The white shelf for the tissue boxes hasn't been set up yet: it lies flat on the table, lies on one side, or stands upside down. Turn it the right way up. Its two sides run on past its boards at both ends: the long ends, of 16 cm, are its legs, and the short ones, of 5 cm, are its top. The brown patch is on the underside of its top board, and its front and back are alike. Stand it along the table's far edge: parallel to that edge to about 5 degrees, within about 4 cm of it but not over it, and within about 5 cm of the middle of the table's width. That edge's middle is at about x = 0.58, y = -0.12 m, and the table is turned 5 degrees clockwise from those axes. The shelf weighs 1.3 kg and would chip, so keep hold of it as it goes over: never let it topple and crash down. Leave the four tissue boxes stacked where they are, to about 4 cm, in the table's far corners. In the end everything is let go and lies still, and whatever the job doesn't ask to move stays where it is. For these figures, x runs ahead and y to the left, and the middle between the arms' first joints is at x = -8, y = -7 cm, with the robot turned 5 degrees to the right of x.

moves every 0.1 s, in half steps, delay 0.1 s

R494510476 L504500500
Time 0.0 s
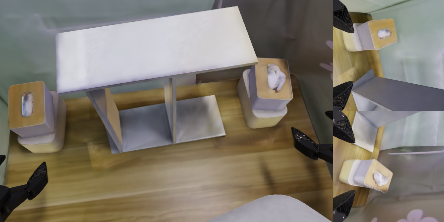C565 R584658322467556576591497541093e589651200 L421662300513558580599501484093e444652183

R487520449498502500500 L510500501
R479538416496506500500 L520496503512498501500
R475544400496508500500e480418344 L528496502522496499500
R469556392490508501500 L542496499532492496500e581460401
R471562394488508499500 L546494499540488497500e539428364
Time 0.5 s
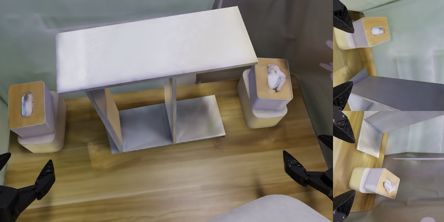C565 R579664306470556578593497537093e583642179 L426659302511547588599504485093e454651177

R461554425490508499500e512400409 L549500489540488499500
R458552445488508499500 L565504490540490497500
R445532484492506501490 L574498497542492495489e511458453
R441524506494508504490e523520520 L578496501542492495489e503486484
R430508535498506502484e531556554 L578492505542494497484
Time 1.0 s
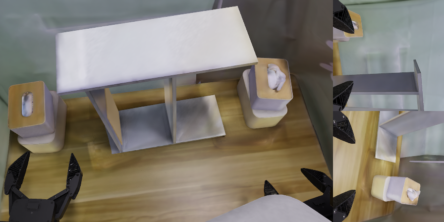C565 R568676294479562576596499527086e583629165 L441652303499501600600508501086e461639157

R421506547496506500489 L578488509544494497489
R405490566498506502487 L567480514544490497487e498544556
R393484573500504504491e460602628 L567480518544492497491e489552571
R387478575502504504488e439584628 L561478520542496499488
R385482567500504502492 L551480523538494499492
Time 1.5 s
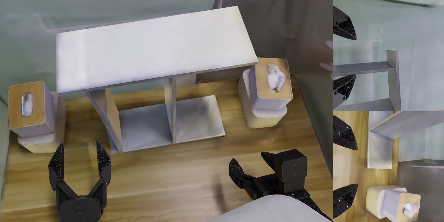C565 R550678306485567573598499521069e581646185 L456646305492464593599505510069e462646167

R378480558500504504493 L537480522534492498492e490544594
R377482548500504502500 L533482522532496500495e484538595
R383486540 L527484522530498502500
R373488536e485514607 L521484523526496500500
R394492525 L511488521514496499500e483512551
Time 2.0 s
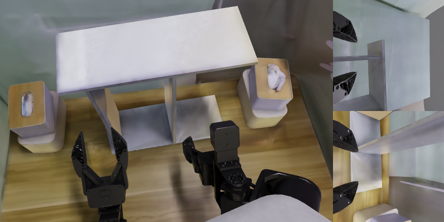C565 R521675317488567573599500516061e570656211 L464641309488438577599501517060e461655189

R421496515 L509490517e473504520
R456494505 L507496509
R484498501 L504496502
hold
hold
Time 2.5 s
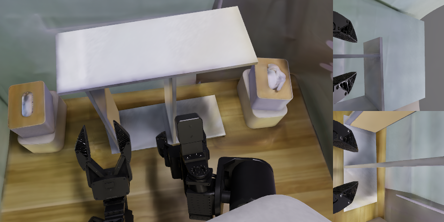C565 R508674320487567573598500517061e568657224 L465639312487435575598500518060e458657196

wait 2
R495516522500500498500 L495490522498500496500
R491536542500500496500 L489480543498500494500
R492548554500498494486 L490462555502502496487e465504538
R492552556498498496486e532494562 L488456559502500498487e453502543
R494548554500500498475e534492562 L494452554502502502475
R497544550500500496481 L499456546502502500481
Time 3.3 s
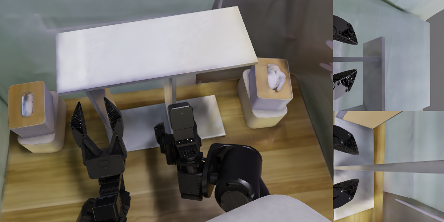C565 R505685332489567573598498517045e571656232 L461632325484436575598497518045e453657202

R496526524500500498460 L498474526502502500460
R499506508500500500464e507498513 L501490508500500500463e479498509
R498500500500498500476e508498507 L502500500500500500475e482498503
R502500500500500498492 L500500500500502500492
R502500500500500500492 L500500500500500500491
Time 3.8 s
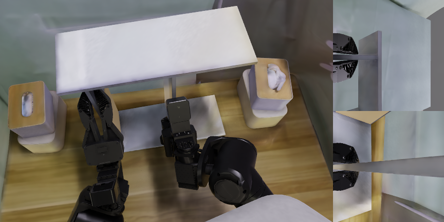C565 R504689335489568573598497518009e573655237 L461629328484436575598497518009e450657206

R502500500500500500492 L500500498500500500491
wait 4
R500486500 L500486500
R500472500 L500470500
R490452501500502506492 L502442500502500506491e458494491
R482436505501502512492e504494528 L506418498503500512491e445490490
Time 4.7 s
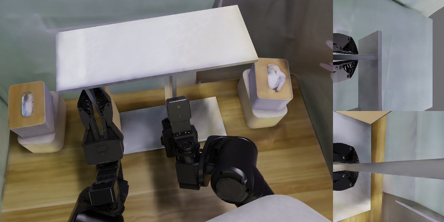C565 R505687334489569571598497518010e573655237 L461627329485438577598498518009e448657204

R470426506500502524492e510492529 L520394499503502522491
R465426508500502528492 L528388502500504526491
R460424505500502532492 L534386500500504530491
R458424505498504536492e497496512 L540386501500502534491
R460430505498504538492e507496514 L548396503500504534491e463490518
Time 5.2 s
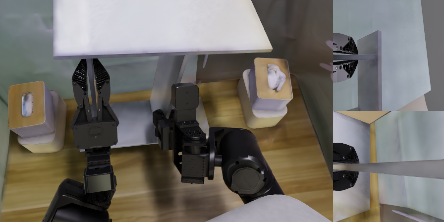C565 R497673333474568569597519517010e571655240 L467604331499439579596521517009e438655202

R459432507500502536492 L550404505500504534491e468492530
R461436507498502536492 L556414506500504534491
R461442507498504538492 L558424504500504534491
R463448508498504538492e518498503 L562438504500504534491
R466452506498504538492e528498508 L564448506500504534491
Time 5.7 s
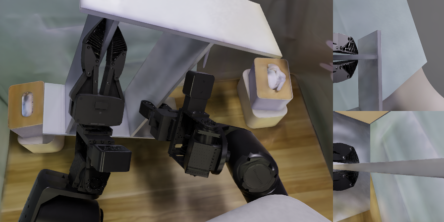C565 R486660333454559566584553512009e571655238 L482585335521447582584553513010e432653211

R469460508500502536492 L566464508500504534491
R468466506498502536492 L568474508500504534491
R472476506496502538492 L569492511498504534491
R472476506498502538492e522500493 L569500511498504534491
R475484508498502538492e532498498 L573514511498504534491
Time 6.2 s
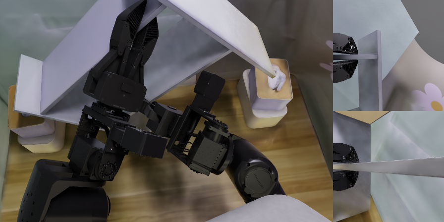C565 R480655335441546566567574508009e574656235 L496582339537459583565575509010e429650222

R479488509498500536492 L571524513498502534491
R481498509498500536492 L573540515498502534491
R485502511498502538492 L573550515498504534491
R487508511496502538492e518498495 L573562515496504534491
R489510511496502538492e526496506 L571570515496502534491
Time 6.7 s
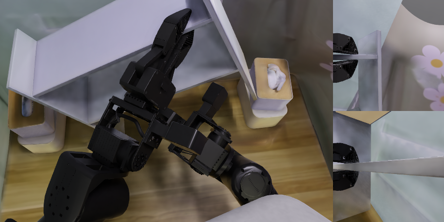C565 R475658337429526565536593503009e578656231 L516595343550478584536593504009e429647234

R495514514500500532492 L565574516498500532491
R497516516500502532492 L563576516498502530491
R503520514498502530492 L561584516498502528491
R503520514498502530492e509496515 L557584516498500528491
R505514514500500526492e515494523 L549574513498500524491
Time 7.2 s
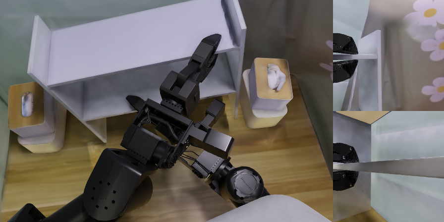C565 R475667339425510565513599500009e581656230 L530615346554493584512599501010e433646239

R505512514501500520492 L539562513499500518491
R505508512503500514492 L525544510501500510491
R503504512503502508492 L518532507502500506491
R499488510504502506492e509496519 L508510505
R495478508504500504492e509496517 L502496502
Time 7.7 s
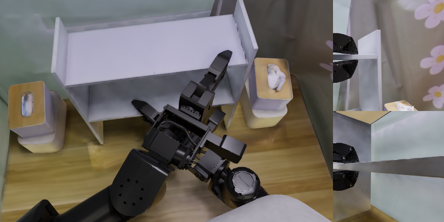C565 R478675340425503566502600498010e582655233 L538630349554502584500600498010e437646242

R495472508506498504492 L500490502
R495472508504500504492 L500490502
R495474508 L500490502
R495474508504500504492 L500490502
R496476506 L500492502
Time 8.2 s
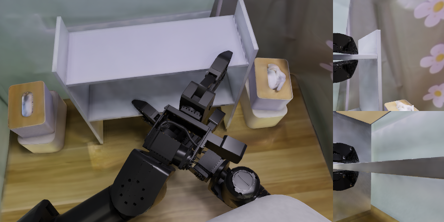C565 R478675340424503565502600498010e583655234 L538630349554501584500600499010e437646242

R496480504 L500496500
R498486502
R500492502
R500494502
R500496502
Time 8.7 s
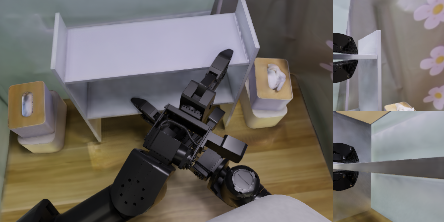C565 R477673341424501565501600499010e583655235 L538628349554500584500600500010e438646242

R500496502
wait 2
R502502502 L502506502
R502508502 L502510502
R504514502 L502514504
R502512500e513496515 L500512504
R502512500e515494517 L500512504
R502516500 L500512504
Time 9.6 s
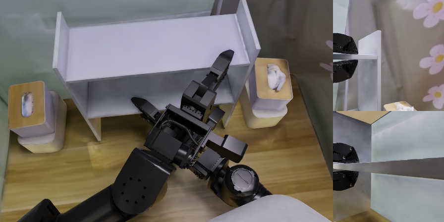C565 R477673341424500565500600499010e584654236 L538630349555500584500600501010e438646242

R504520500 L500516504
R504516498 L500512502
R502516498 L500512502
R504518498498498498492e511494513 L500514502
R504520498e513494515 L500516504
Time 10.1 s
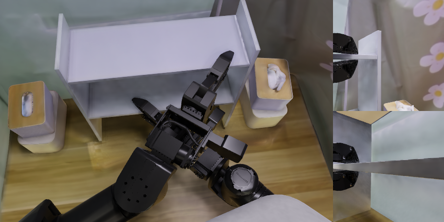C565 R477675341424500565500600499010e585654238 L539632350555500584500600500010e438646242

R504516500 L500510502
R502518500 L500512500
R502520498 L500516500e496496506
R502522498 L500518500e496496506
R500516498 L498512500
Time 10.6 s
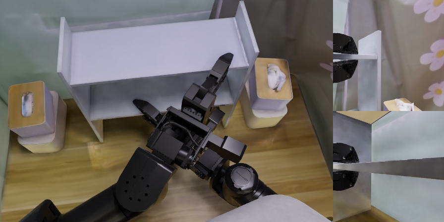C565 R478677342424501565500600499010e586653240 L539634350555500584500600500010e438646242

R500516498e507496511 L496512500
R500520498e507496513 L496516502
R500524496 L498520502
R502524494 L498518500
R503526492 L498522500
